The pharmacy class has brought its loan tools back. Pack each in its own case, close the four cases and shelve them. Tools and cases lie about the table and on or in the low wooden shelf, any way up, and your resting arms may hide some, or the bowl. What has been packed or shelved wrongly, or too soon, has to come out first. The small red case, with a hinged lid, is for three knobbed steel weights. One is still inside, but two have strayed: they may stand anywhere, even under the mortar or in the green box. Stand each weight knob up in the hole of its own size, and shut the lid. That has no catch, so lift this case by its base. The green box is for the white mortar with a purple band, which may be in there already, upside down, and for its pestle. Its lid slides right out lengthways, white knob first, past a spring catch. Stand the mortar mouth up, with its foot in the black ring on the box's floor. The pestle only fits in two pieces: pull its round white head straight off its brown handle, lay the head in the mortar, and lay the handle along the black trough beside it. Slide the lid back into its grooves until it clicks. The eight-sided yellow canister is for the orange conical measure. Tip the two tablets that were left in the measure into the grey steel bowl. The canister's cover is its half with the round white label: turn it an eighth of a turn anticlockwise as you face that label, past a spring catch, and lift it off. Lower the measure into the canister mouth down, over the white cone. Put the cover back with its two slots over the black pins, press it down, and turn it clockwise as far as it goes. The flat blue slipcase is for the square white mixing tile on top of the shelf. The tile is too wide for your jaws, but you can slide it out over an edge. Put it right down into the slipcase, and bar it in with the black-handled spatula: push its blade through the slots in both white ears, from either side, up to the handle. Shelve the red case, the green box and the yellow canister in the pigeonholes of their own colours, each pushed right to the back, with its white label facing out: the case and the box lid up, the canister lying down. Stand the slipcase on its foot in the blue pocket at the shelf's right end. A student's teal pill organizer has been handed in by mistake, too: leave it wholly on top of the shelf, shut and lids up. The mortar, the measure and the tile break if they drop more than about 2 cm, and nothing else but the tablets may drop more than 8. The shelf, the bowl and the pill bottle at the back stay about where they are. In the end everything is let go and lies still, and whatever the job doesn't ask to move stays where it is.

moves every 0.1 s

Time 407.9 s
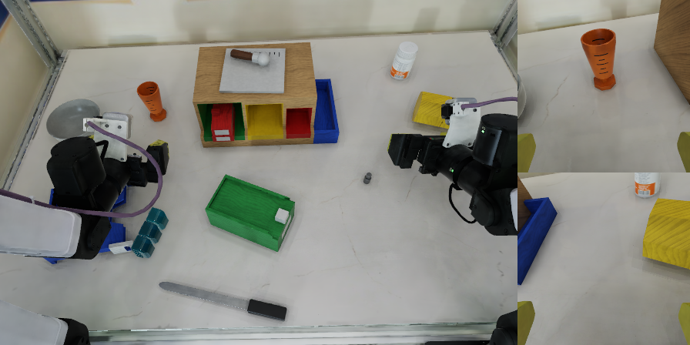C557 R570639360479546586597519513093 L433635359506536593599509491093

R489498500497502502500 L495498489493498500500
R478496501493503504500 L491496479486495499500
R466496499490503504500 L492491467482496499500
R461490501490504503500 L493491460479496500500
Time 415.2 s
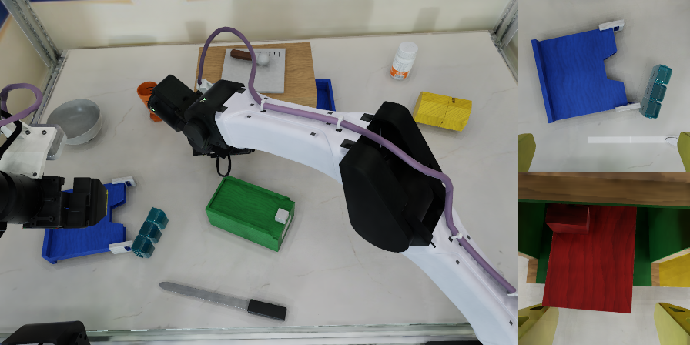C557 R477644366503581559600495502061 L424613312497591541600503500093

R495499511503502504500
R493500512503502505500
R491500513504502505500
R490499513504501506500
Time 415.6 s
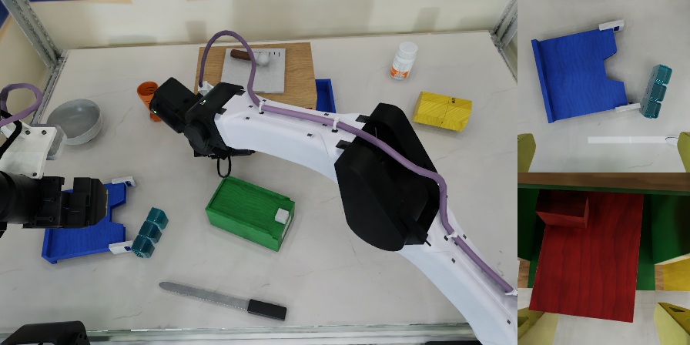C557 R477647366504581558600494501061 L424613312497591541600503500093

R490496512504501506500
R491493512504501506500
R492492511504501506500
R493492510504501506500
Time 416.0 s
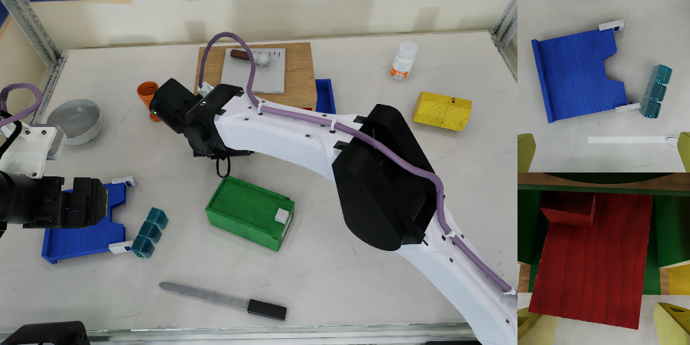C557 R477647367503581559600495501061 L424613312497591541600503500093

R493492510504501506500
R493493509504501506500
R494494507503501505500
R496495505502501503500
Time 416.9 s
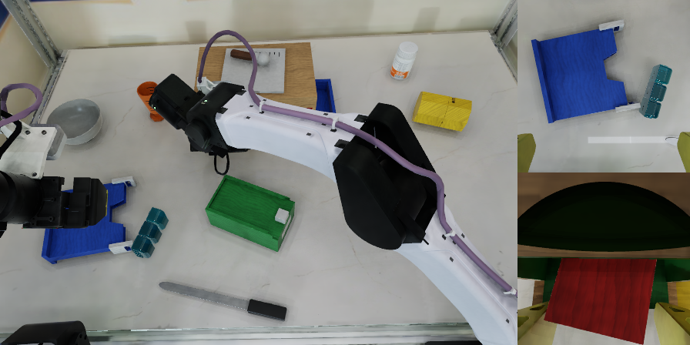C557 R475646369500579561600499500061 L424613312497591541600503500093

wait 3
R501501498
R501501498
R501501498
R501501498
R501501498
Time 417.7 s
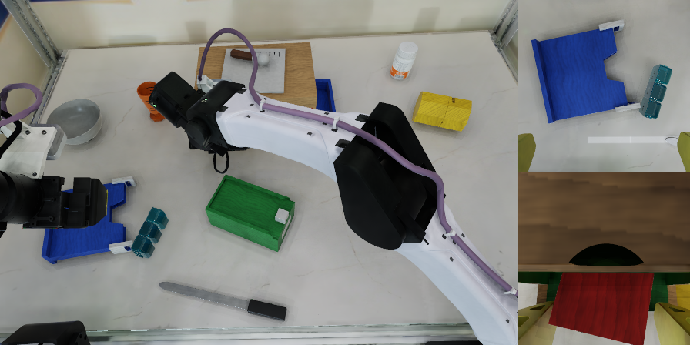C557 R475645370500579562600500500061 L424613312497591541600503500093

R501501498
R501501498
R501501498
R501501499
R501501498500500499460
R501501499500500499460
R501501499499500499460
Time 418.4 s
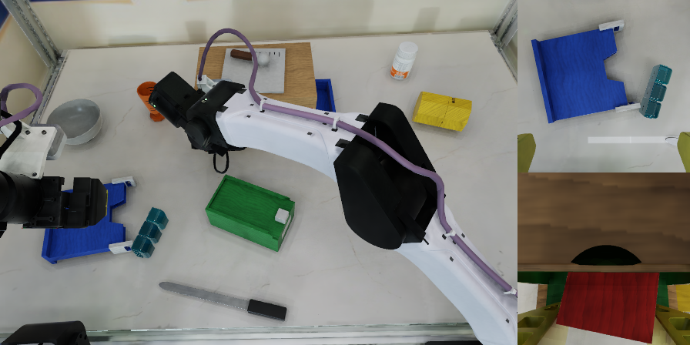C557 R475645370500579562600501500045 L424613312497591541600503500093

R502501500500500499460
R501501499500500499460
R500497487500501499490
R500493475501502499490
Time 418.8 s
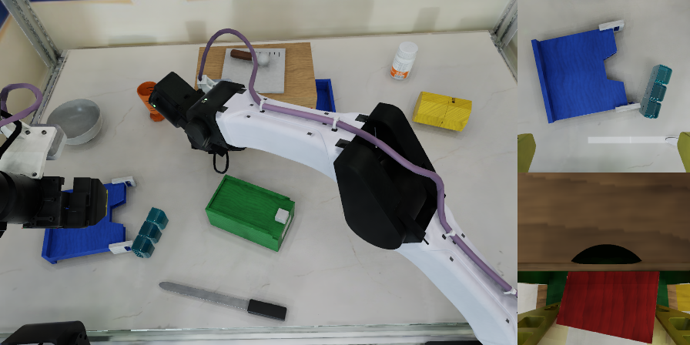C557 R475645370500578562600501498045 L424613312497591541600503500093

R502490467
R502487458
R501483459
R501480462498498502490
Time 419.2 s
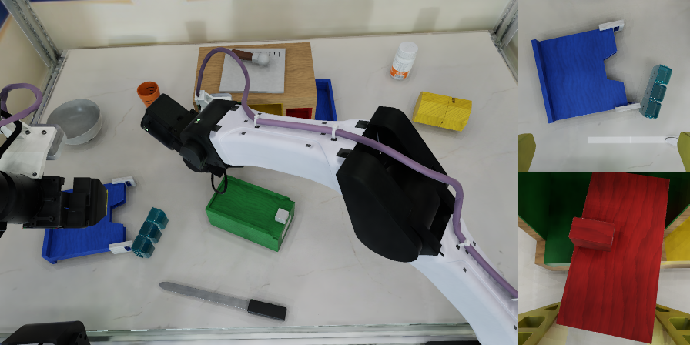C557 R476645360504577563600498497045 L424613312497591541600503500093

R512473468498498503490
R523465472498498503490
R530461475499498504490
R531457478501498506490
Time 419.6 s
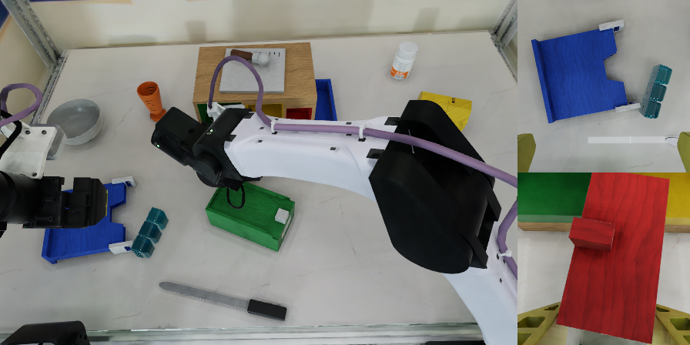C557 R485643350507580559600493499046 L424613312497591541600503500093

R527458482502499507490
R526460485503499508490
R526463487504499509490
R527468486503498508490
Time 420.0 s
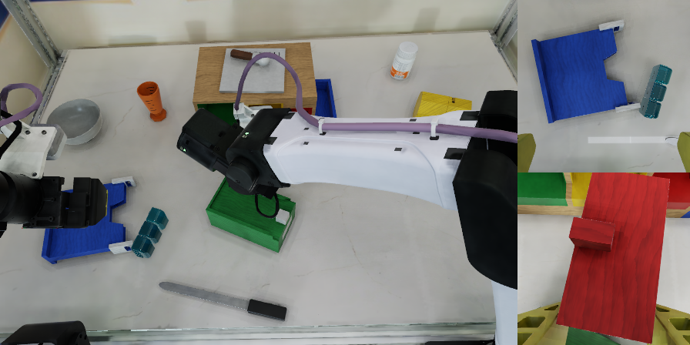C557 R497637343507581559600492499046 L424613312497591541600503500093

R528469487503498508490
R529469490504498508490
R529472491504498508490
R531474491504498507490
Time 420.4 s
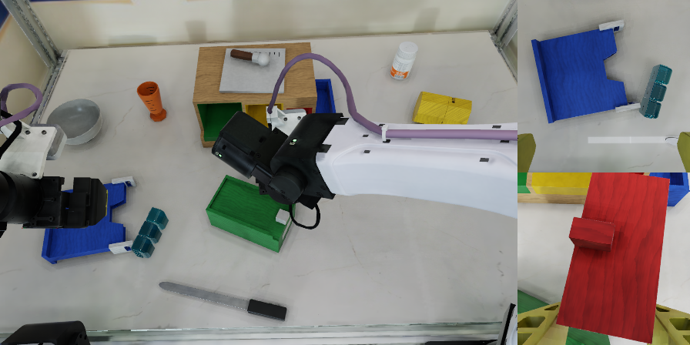C557 R509633337506581559600493499046 L424613312497591541600503500093

R531476491504498507490
R530478491503498507490
R532480490503498507490
R532481490503497506490
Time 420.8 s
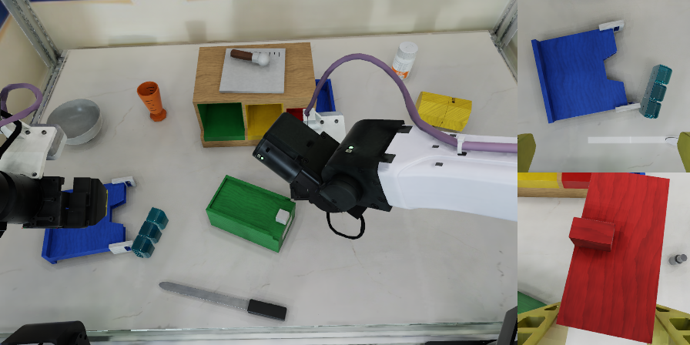C557 R522630332506581559600494498046 L424613312497591541600503500093

R532484490503497506490
R532485490503497506490
R533487490503496505490
R531489491503496505490
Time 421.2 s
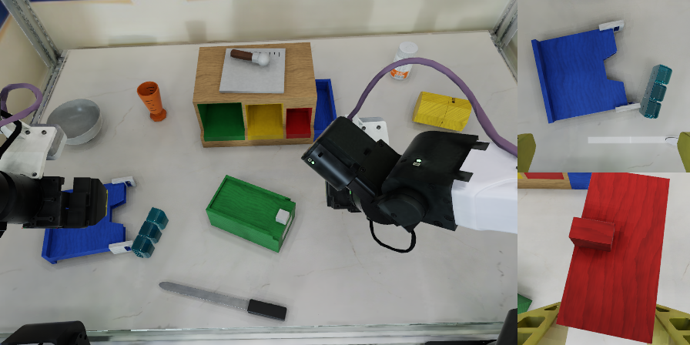C557 R535628328506581559600495498046 L424613312497591541600503500093

R532491491503496504490
R533493491503495504490
R532495491503495503490
R533498494503494503490
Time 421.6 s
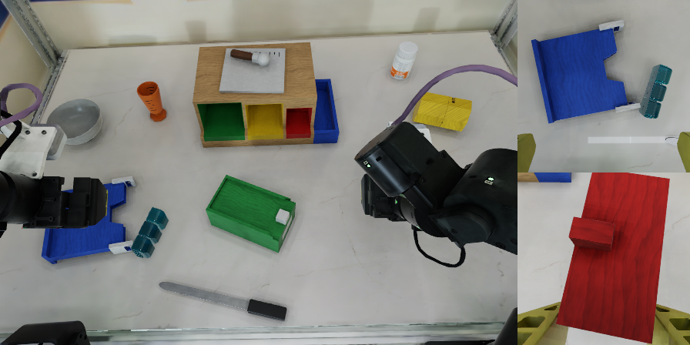C557 R548628324505580559600495498046 L424613312497591541600503500093

R533500496503493503490
R530502498503493503490
R526504504504493504490
R523506511505492505490
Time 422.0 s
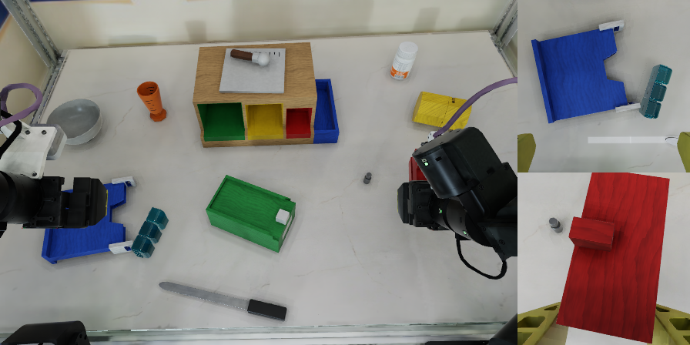C557 R563632322507582557600494496046 L424613312497591541600503500093

R520506516506492505490
R513508524508492506490
R505508532510491506490
R500507536511492506490
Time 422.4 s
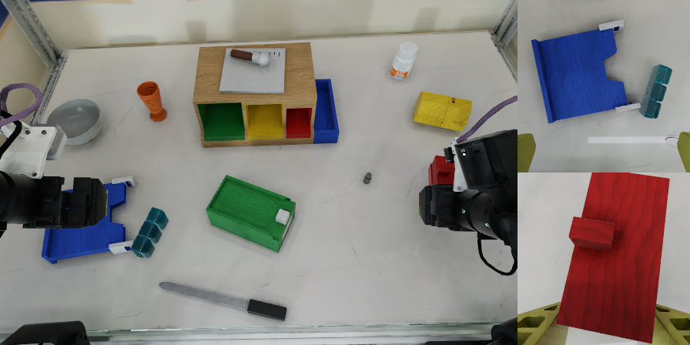C557 R573640324508584554600494494045 L424613312497591541600503500093

R496507536511493506490
R492502534512494506490
R492499531512495506490
R491493526512495506490
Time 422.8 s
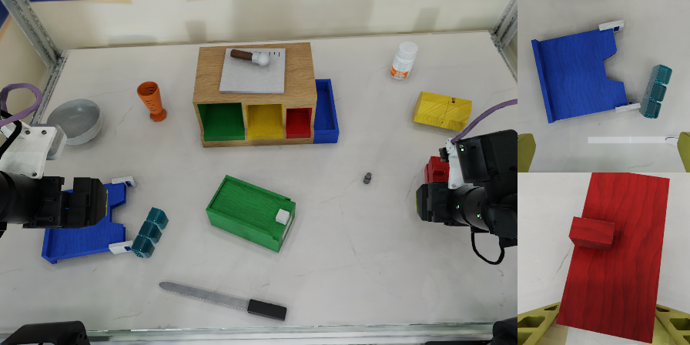C557 R574647329506584554600496495045 L424613312497591541600503500093

R491493522512495505490
R491494519511495505490
R491497516510496505490
R492495515509496504490
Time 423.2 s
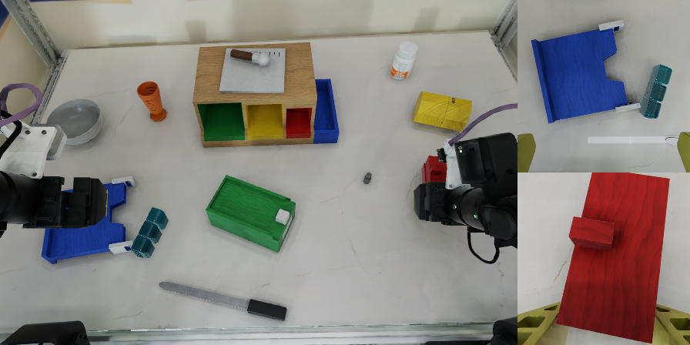C557 R574649330505583555600497495045 L424613312497591541600503500093

R492493515509496504490
R492494515509496504490
R492496513509496504490
R492496512508496504490
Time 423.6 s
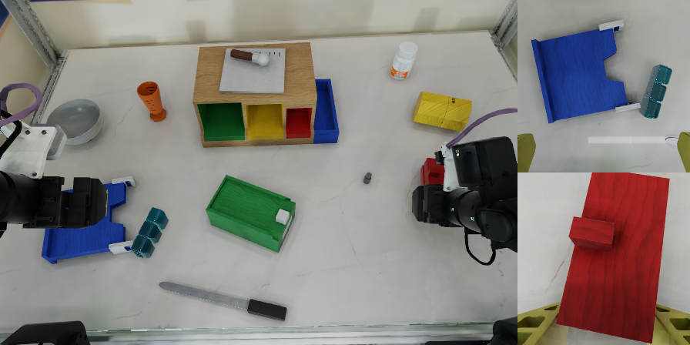C557 R574651330505583555600496495045 L424613312497591541600503500093

R492492513509496504490
R492489514509496504490
R492488514509496504490
R492489513509496504490
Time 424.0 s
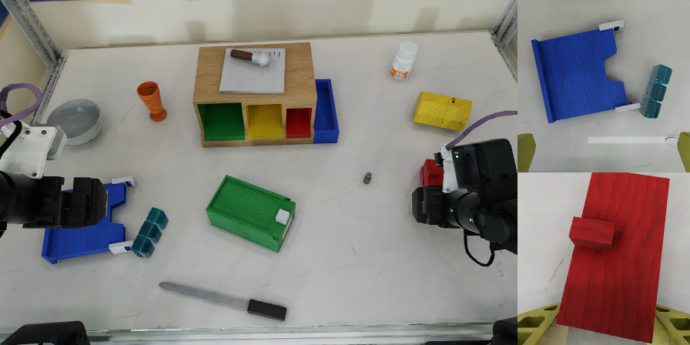C557 R574652330505583555600497496045 L424613312497591541600503500093

R492489513508496504490
R493489512508497504490
R495489511507498503490
R497491508505499502490
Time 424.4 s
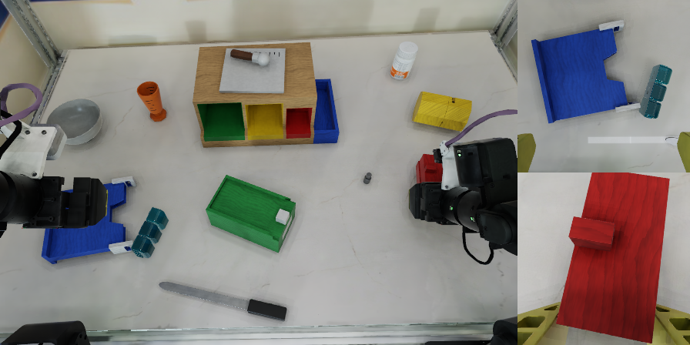C557 R573650332502581558600499498045 L424613312497591541600503500093

R498494505504500501490
R499496502
hold
hold
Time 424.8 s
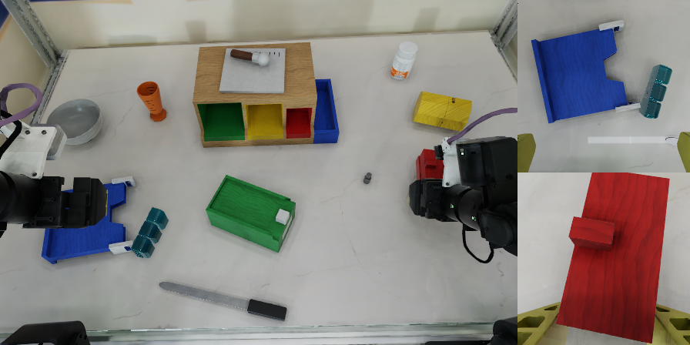C557 R573649334501579562600500498045 L424613312497591541600503500093

hold
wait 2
R500505498500494500490
R499510496500488499490
R498512495500485499490
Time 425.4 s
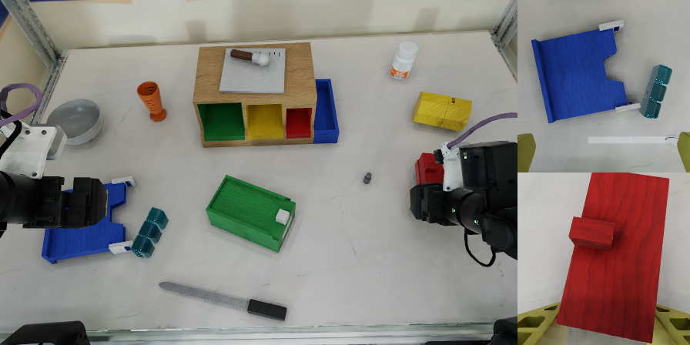C557 R573651332498579561600500503045 L424613312497591541600503500093

R498510497501485499490
R496507500502487500490
R496506501502489501490
R496507501501492501490
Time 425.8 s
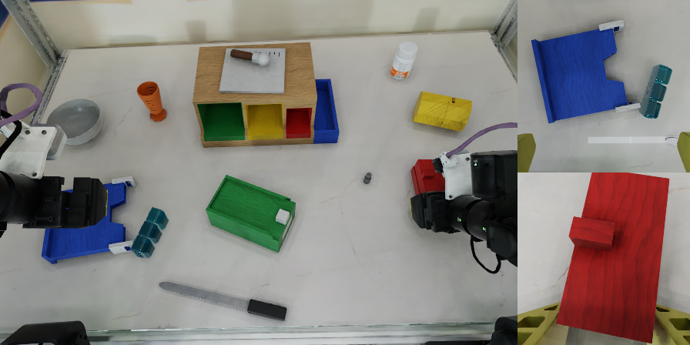C557 R573653331492579561599500512045 L424613312497591541600503500093

R497510500500495501490
R498508500499497500490
R499506500
R499505499
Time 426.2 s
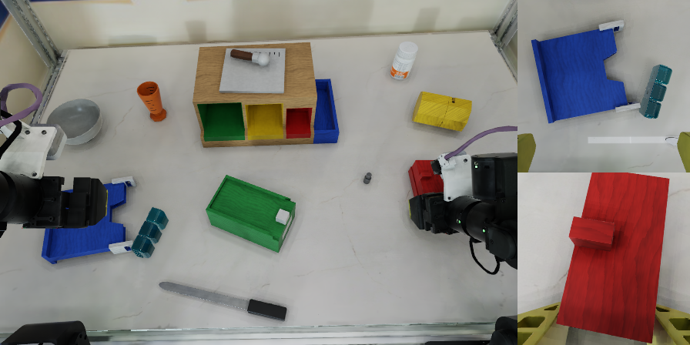C557 R573654331491578562599500514045 L424613312497591541600503500093

R499505499
R499505499498498500516
R499505499498498500516
R499505498498498500514
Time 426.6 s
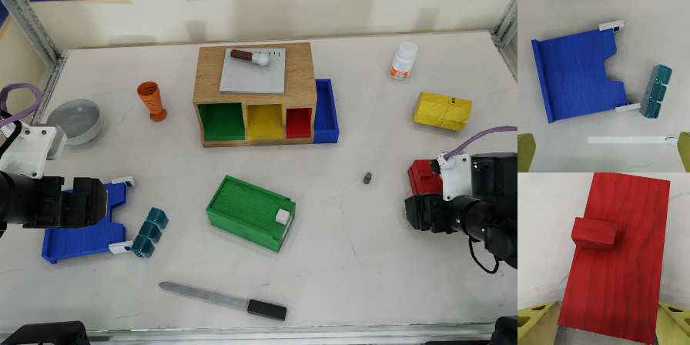C557 R572654332490577562599500516060 L424613312497591541600503500093

R500505497
R501504496
R501504496
R499493490497502500500
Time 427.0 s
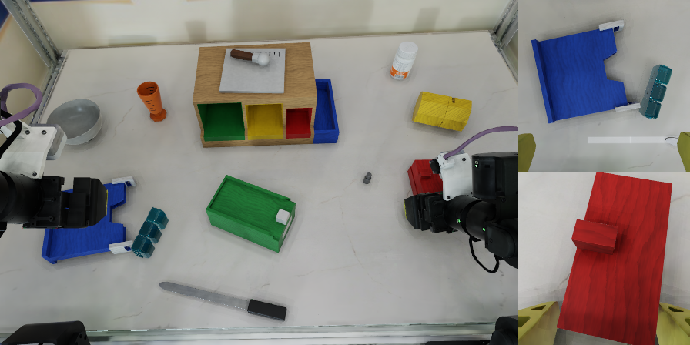C557 R572654332489577563599500517060 L424613312497591541600503500093

R498483485496503501500
R500472476495506502500
R501466473493509504500
R502473477489515506500
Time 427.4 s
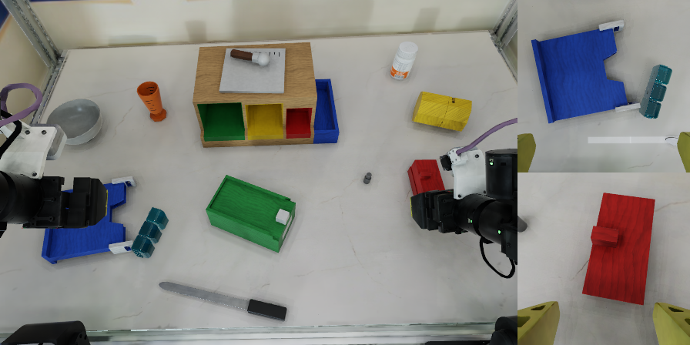C557 R572645328489576564599504513060 L424613312497591541600503500093

R504485481484520508500
R504492486481524509500
R505491490481526509500
R503487495484527508469
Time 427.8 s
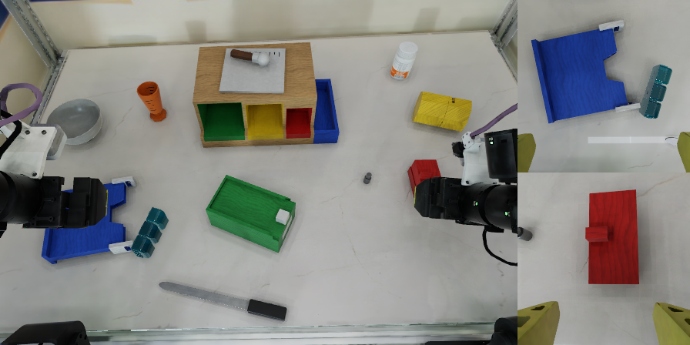C557 R572640327492584554599514493053 L424613312497591541600503500093

R503485497485527507469
R503486497486528506484
R503487497486529505500
R503488498487529504500
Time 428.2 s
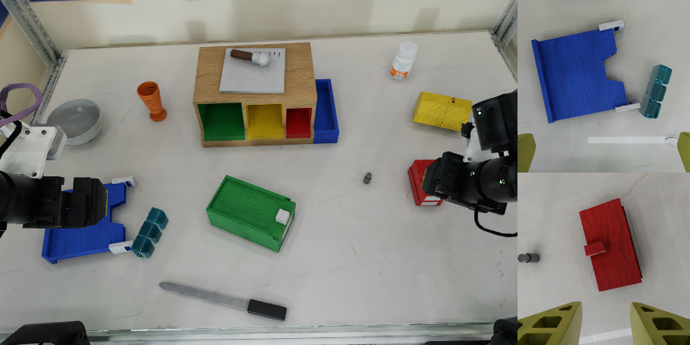C557 R571636329495589546594519472030 L424613312497591541600503500093

R503489498487530503500
R504490499487530502500
R503490499488530501500
R504491499488530500500
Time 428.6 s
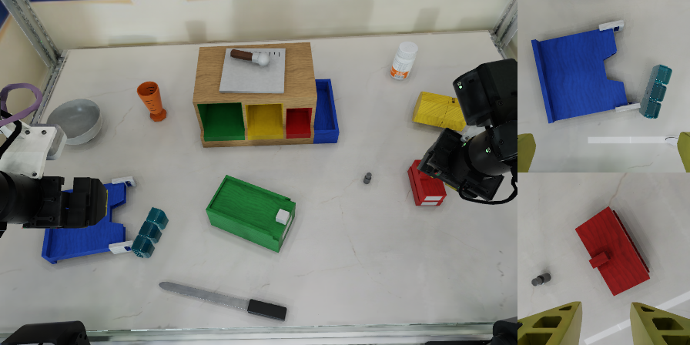C557 R570633333501593537583520447030 L424613312497591541600503500093

R504492498488531499500
R504493497489531497500
R504493497489531496500
R505493495490531495500
